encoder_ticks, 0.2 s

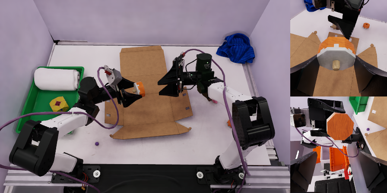R joints 15 97 59 15 -74 65, 307 -50 225, 2 99 -10, 6 -10 -99, 80. L joints -22 79 34 46 49 -6, 297 50 213, 34 -94 3, -94 -34 7, 62. Camera -178 9 943, 52 1 -85, 1 -100 0
2217,3147,2720,2217,1210,2783,80,1793,2943,2440,2576,2600,1976,62

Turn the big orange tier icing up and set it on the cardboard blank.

2151,3152,2828,1755,1231,2384,81,1794,2895,2489,2330,2598,2059,22
